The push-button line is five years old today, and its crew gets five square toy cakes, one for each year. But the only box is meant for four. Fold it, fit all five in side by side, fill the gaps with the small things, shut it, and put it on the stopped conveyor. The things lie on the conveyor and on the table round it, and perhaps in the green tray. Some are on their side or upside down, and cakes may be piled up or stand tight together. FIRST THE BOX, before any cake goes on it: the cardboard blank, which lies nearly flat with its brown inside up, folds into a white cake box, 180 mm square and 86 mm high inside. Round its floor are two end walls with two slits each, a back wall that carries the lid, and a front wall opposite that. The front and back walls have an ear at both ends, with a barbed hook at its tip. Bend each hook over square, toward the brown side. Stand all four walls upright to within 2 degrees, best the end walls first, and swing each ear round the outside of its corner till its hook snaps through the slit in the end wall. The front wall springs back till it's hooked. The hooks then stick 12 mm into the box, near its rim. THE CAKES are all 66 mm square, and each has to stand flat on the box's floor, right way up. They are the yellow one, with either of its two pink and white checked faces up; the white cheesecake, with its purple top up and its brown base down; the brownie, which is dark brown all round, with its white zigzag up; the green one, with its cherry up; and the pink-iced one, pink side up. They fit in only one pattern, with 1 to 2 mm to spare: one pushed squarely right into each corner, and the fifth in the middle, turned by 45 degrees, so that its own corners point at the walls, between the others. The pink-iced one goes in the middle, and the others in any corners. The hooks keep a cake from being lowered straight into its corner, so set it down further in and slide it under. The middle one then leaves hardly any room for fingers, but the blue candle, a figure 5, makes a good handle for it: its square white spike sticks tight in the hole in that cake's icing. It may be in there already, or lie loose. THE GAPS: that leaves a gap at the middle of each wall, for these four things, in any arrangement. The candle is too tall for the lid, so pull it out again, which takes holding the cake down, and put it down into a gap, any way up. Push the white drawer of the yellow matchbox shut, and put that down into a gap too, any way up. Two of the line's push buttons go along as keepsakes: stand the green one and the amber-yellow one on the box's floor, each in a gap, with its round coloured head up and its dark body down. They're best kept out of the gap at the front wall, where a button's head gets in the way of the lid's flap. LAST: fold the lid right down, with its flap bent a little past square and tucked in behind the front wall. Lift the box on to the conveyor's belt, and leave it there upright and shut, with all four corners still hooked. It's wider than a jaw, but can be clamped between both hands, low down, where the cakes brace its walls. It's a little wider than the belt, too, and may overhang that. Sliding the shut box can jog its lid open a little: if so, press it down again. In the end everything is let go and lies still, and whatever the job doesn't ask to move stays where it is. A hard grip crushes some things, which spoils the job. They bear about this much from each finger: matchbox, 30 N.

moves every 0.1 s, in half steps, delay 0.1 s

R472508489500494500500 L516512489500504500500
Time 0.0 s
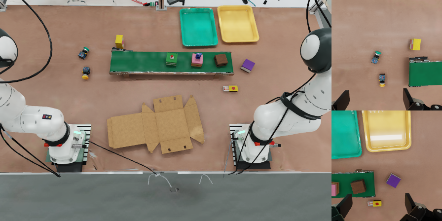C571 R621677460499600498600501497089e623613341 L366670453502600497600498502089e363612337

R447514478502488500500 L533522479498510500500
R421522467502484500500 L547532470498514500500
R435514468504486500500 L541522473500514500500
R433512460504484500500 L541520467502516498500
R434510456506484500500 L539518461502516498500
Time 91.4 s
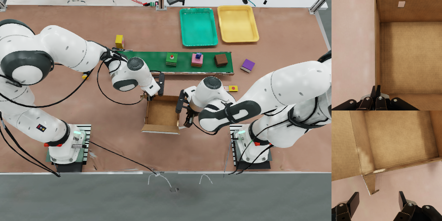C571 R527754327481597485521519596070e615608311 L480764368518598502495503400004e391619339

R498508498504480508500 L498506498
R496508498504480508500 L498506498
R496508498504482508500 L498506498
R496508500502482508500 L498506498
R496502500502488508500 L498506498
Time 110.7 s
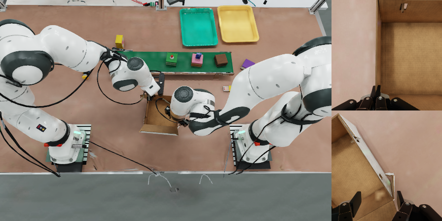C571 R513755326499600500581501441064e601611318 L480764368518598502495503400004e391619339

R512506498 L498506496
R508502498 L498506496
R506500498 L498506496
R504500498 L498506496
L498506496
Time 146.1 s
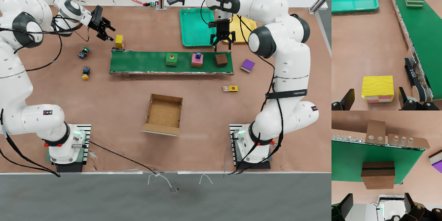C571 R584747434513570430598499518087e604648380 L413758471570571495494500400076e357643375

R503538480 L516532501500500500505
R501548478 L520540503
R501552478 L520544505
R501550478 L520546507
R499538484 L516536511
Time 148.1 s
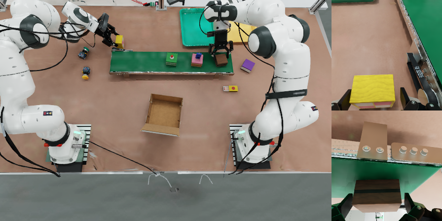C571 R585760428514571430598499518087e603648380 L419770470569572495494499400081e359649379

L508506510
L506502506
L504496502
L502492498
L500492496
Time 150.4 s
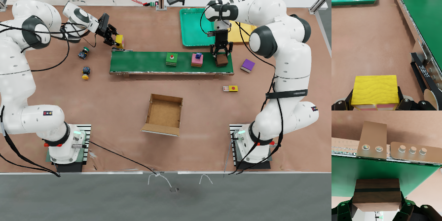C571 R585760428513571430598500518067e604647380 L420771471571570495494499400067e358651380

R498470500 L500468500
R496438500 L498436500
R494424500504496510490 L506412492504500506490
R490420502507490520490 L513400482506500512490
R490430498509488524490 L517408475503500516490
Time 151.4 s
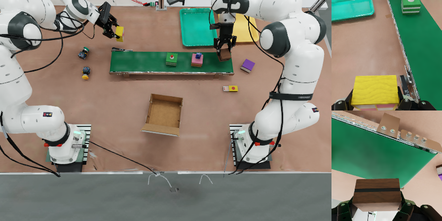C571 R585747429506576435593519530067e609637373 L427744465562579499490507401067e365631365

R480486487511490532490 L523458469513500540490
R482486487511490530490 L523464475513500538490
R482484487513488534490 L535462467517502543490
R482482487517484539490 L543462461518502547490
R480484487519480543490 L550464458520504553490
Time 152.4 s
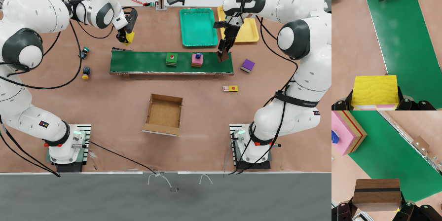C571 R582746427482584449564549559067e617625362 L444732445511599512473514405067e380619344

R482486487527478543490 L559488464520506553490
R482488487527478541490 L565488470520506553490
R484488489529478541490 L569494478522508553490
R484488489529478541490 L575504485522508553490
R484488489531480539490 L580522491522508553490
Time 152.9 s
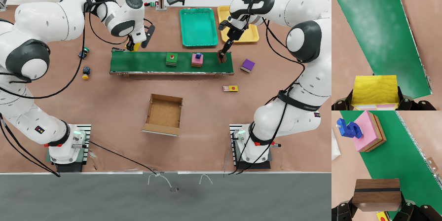C571 R580746426467585458538552576067e620620356 L453730431479596520461510408067e390620340

R484488491533480539490 L586538493522508553490
R484488491531482535490 L586556499520506549490
R486488492531482531490 L586568503520506547490
R488486494525486525490 L576564513521504537490
R488488496525488523490 L571568517521504535490
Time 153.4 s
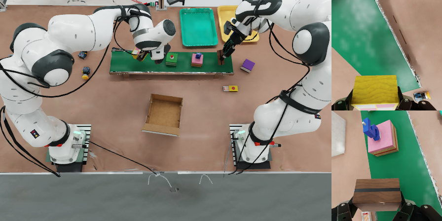C571 R579746424454583467515543589067e622618351 L463739421452584526454501411067e405630342

R486488498523490523490 L567572516521504533490
R486488500523490523490 L566574514521504533490
R490488500519494517490 L559560518519504525490
R490490500523490521490 L551550526519502515490
R486492500529488527490 L541540533520502507490
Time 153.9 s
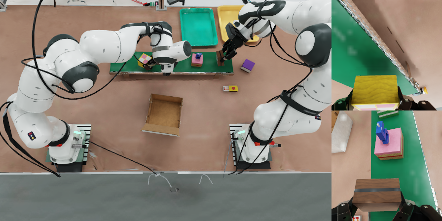C571 R578747423447580473501533594067e623616349 L469751417439574528452494413067e418644345

R486496500535484531490 L531532537518500503490
R490500498539484531490 L525530537518500503490
R490502498539484529490 L525522533518502503490
R490504498541484529490 L527516531518502501490
R490508500529490521490 L529512529518502501490
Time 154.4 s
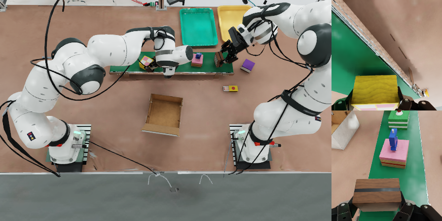C571 R576749422434573482483509598067e624616349 L469756418438573528452494412067e421649346

R494510502518496511490 L531508529518502501490
R492512508508500504490 L531508529518502501490
R490506512504504504490 L529508529518502501490
R488508514504504504490 L527508525514502500490
R490512514502504504490 L521506517510502500490
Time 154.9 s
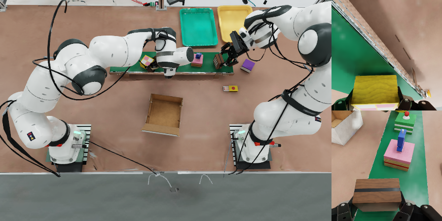C571 R577751421432571484479502598067e625616349 L471757420438571533452498412067e422651346

R492516514502506502490 L514498512
R492518514502506504490 L508496508
R490512514502506504490 L502496504
R490506514502504504490 L498496502
R492502514 L496498500
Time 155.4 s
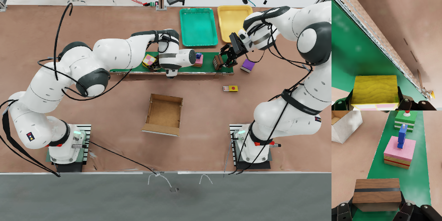C571 R577754420432571484479502598067e625617351 L473757421438570535451501413067e424654346

R491498516502504502490 L496498498
R491496516502506502490 L496498498
R491496516502506502490 L496498498
R492496514 L496498498
R494498510 L496498498
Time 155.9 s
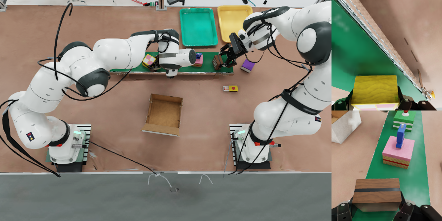C571 R576754421431571486481501598067e625617351 L473757421438570535452501413067e424654346

R496498508 L496498498
R498500506 L496498498
R498500506 L496498498
L496498498
L496498498
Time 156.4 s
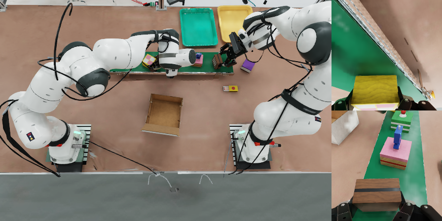C571 R576754422431571487482500598067e625618351 L473757422438570535452501413067e424654346

L498498496
L498498496
L500498496
L500498496
hold
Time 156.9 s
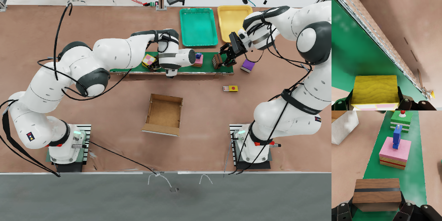C571 R576754423431571487482501598067e625618352 L473757422438570535452500412067e424654346

hold
hold
hold
hold
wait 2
R502500498500500500520 L500502502500500500514
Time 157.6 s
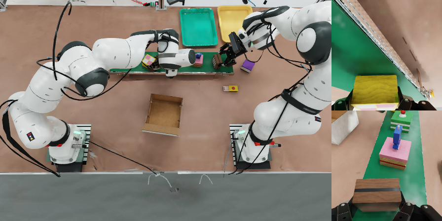C571 R575754423431571486481501598067e625618352 L473757421438570535452500413067e423653346

R502500498500500500520 L502500502500500500513
R502500500500500500520 L502500502500500500513
R502500498500500500510 L502500500500500500506
hold
hold
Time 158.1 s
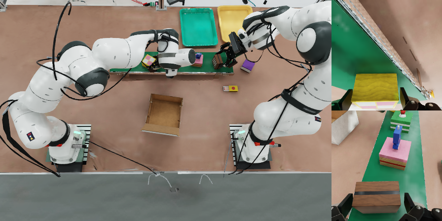C571 R576754423431571487482500598086e625617350 L473756421438570535452500413080e423652345

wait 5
R510472500 L510476496
R522444503 L520450491
R530418503500500494500 L527424485498500498500
R536402503500498488500 L529408481496500496500
R528422495501498472500 L519426485488500486500
R516448489503500458500 L504452488481500473500
R503476482504500450500 L488480494475498465500
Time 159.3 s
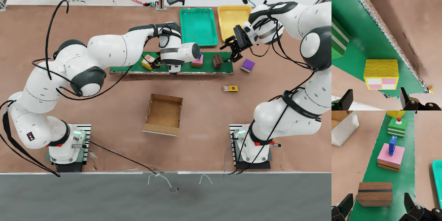C571 R580742426436576489481498598086e624613343 L479743420443575534450502413080e419647345

R495496478506502444500 L476498497471498459500
R493502478506502442500 L470504497471498457506
R497502480508502442500 L470502491471498457506
R501500484510502444500 L474500487471498457506
R502498488512504446500 L477498483471500459500
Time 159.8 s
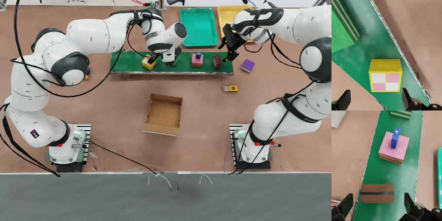C571 R577742424465593492480501598086e619611335 L477743423466592521451502413086e408636348

R504496490512504446500 L479498485471500457500
R502496490512504446500 L481498485473500457500
R500494492512504446500 L480498489473498457500
R498494496514504446500 L480498489473498457500
R496492500514502448500 L486496490481498469500
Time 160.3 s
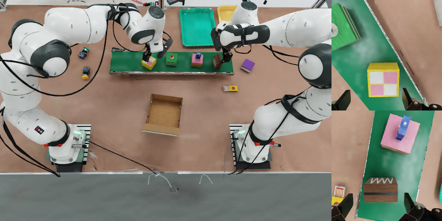C571 R576743422498600498480502598086e616610332 L474744424492600505451500413086e396629349

R494490504514502448500 L490496490489498482500
R492492508512504448500 L498496486494498492500
R490494514512504448500 L507496482496498494500
R485498516512504448500 L509496484496498494500
R485500519512504448500 L504496488496498496500
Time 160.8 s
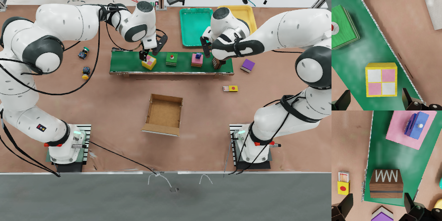C571 R576742419531595504480502598086e612612335 L473744423499600501451500413086e392627350

R483502521514502448500 L498496494
R481500523516502449500 L496496498
R483500525513502464500 L496498500
R487500526511502480500 L496500502
R495496528508502490500 L496502502
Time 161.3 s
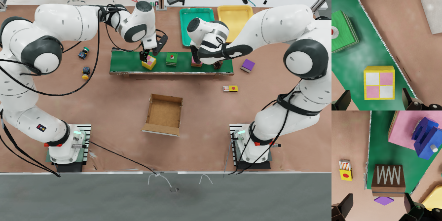C571 R573744418554584507481504598086e607616344 L473743422500600500451500413086e392626349

R503490528510502492500 L498502504
R503488526510502494500
R503490524510502494500
R499494518508502496500
R498498510
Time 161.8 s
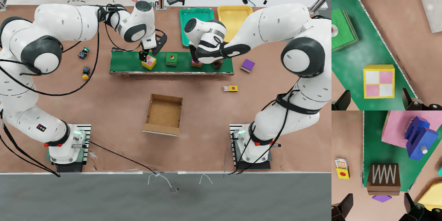C571 R574743421556582509481501598086e606617347 L472743422500600500451499413086e392626349

R496502504
hold
hold
hold
hold
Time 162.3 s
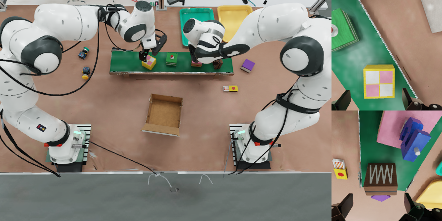C571 R573743422557582510482500598086e606618348 L472743422500600500451499413086e392626349

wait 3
R506516500 L504520498
R512532502 L504538498
R516544503 L504554496
R518550503 L504562496500502500500
R516550501 L504562498
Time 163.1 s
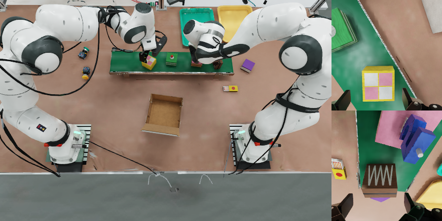C571 R575746422558581510482501598086e606619350 L473747421500600499451500413086e392627350

R512536498 L502546502
R510530498 L502538504
R510524498 L500532506
R510522498 L500530504
R512524496 L500532504
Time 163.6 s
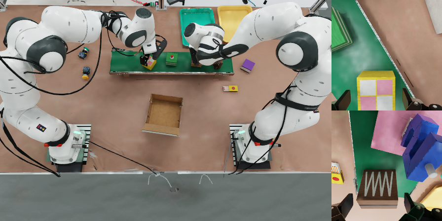C571 R576751423558581509482501598086e606621353 L473752421501600498451499413086e394629352

R512524496 L500534504
R512526496 L500536504
R510522496 L500530506
R508516496 L500524506
R506512496 L500520506504502504500
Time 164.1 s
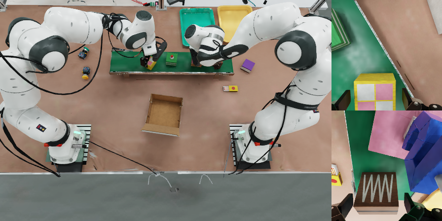C571 R577754423558581509482501598086e606621354 L473756420501600498451499413086e394630353

R506510496 L500516506506502504500
R506506494 L500514508506502504500
R506502494 L500514506
R502498496 L500510504
R500494498 L500506504
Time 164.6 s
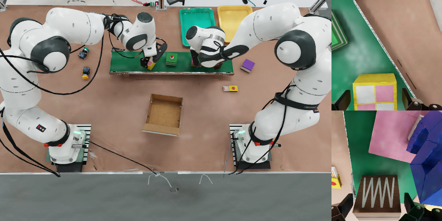C571 R578756423557582509482501598086e606622355 L473757421500600500449500414086e395630353

R500492500
R500492500
R500492500 L502496502
R500494498 L502496502
hold
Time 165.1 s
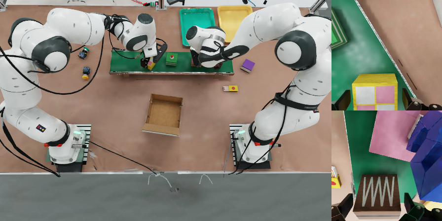C571 R577755423557582510482500598086e606621354 L473758421500600500450500413086e395631354

hold
hold
hold
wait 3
R500502500498500500465 L498500498498500500466
R500502500498500500465 L498500498498500500466
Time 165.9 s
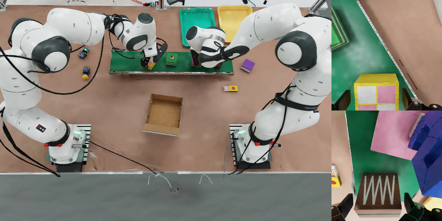C571 R578755423557582510482500598085e606621354 L473757421500600501450500413085e395631354

R500502500498500500467 L498500498498500500467
R500502500498500500484 L498500498498500500483
R500502500498500500485 L498500498498500500485
R500502500498500500485 L498500498498500500485
R500502500498500500485 L498500498498500500485
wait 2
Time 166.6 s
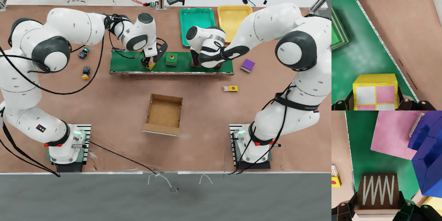C571 R578755423557582511482500598067e606621353 L473757421499600500450500413067e395631354

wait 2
R500472500 L500470500
R500442500 L500438500
R498424500492498514490 L507418484500490498490
R498410502487496526490 L511404464500480496490
R500424502485494535490 L514422436500466498490
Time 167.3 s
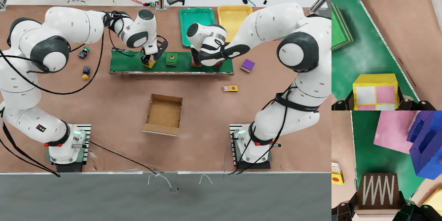C571 R577749422553585506481504598067e608619350 L474751422499600500454499411067e395629352

R504444502485494541490 L515448418500456498490
R506470494482492543490 L513474404500450498490
R506486490482492545490 L514490398500448498490
R504494490482492545490 L513494400502446498490
R504496494484492545490 L513492406504446498490
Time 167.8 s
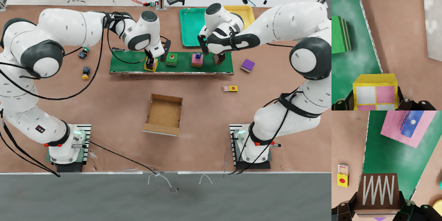C571 R577743423527596495475512596067e613614342 L478747407498600498482498402067e394625345

R504496496484492545490 L513488410504446496490
R504496498486492546490 L513486412504446496490
R502496498486492546490 L511486416504446494490
R502496498486492546490 L511486416504444494490
R502498500486492546490 L511488416506444496490
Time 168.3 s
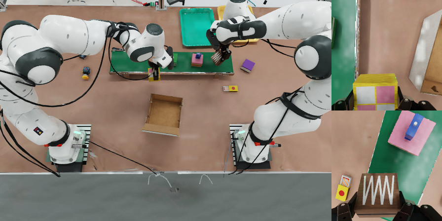C571 R577744422497598482466516593067e617613341 L483748391498600498516498401067e396622340

R502500500488494546490 L511488416506444496490
R500504500486494546490 L511488416504446496490
R498510500484494547490 L511488416504446494490
R496512502482494547490 L511488418504446494490
R494512506482494549490 L509486420504444494490
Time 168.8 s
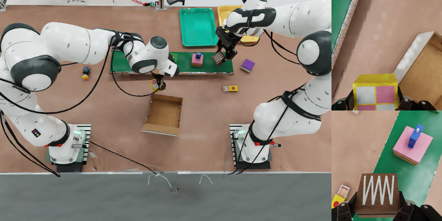C571 R578745421469591473458512590067e621614344 L487749376497600498549500413067e397621334

R492512512484494551490 L509486418504444494490
R491512516484494553490 L511486418504444494490
R491516518484494553490 L511486418504444494490
R489520518484496553490 L511488420504446496490
R489524520486496554490 L511488420504446496490
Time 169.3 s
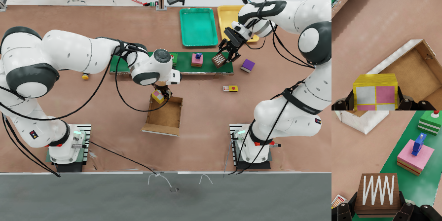C571 R578748420445575463451507587067e628620355 L492750360497600498576501435067e399620329

R489528520486498554490 L511488420504444494490
R489530520489498540490 L511488420504444494490
R489530520493500526490 L511488420504444494490
R487528518498502514490 L511488422502446494490
R486524514498502510490 L511488422502446494490
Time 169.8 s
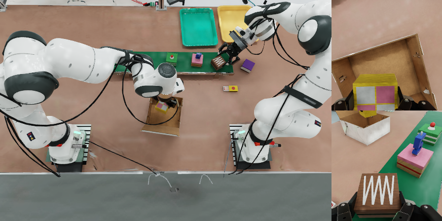C571 R578756421432559457448502586067e636629366 L496751345497600499594502465067e401620325

R488510512500502506490 L508502434502454494490
R490502514 L504516444502462494490
R491498516 L499532462502476494490
R492496514 L497540478502486494490
R492496514 L498544488502492494490
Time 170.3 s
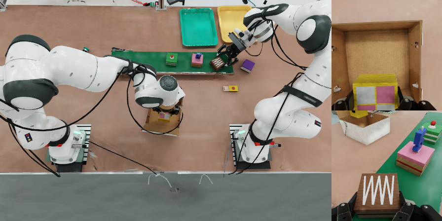C571 R578758421431558457448502585067e637631368 L497754334498600499599502485067e402620323

R492498510 L500532496502494494490
R494500508 L502528496502496496490
R494502504 L502522496504498496490
R496502502 L504520496504498494490
L504520496504498494490
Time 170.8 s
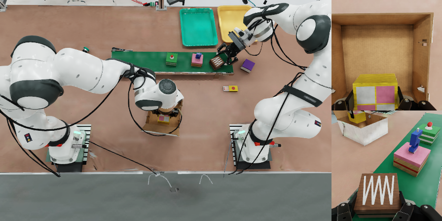C571 R577758423430557458449501586067e637632369 L497759333498600498599502487067e405622323

L504522496504498494490
L502522498506498496490
L502520498506500496490
L502512500506500496490
Re512500498 L504506502506500494490
